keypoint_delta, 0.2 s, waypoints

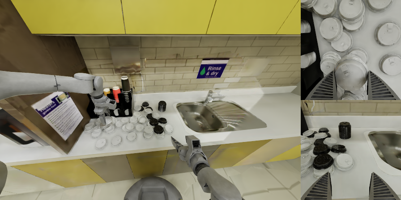R 190 541 319, -4 53 85, 100 0 5, 88. L -344 518 466, -13 98 12, -2 12 -99, 71. Base. Camera 647, 0 58 81, 100 0 0

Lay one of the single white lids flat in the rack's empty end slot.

R500500500495500500504500500 L500500500500500504500501495 B501500488
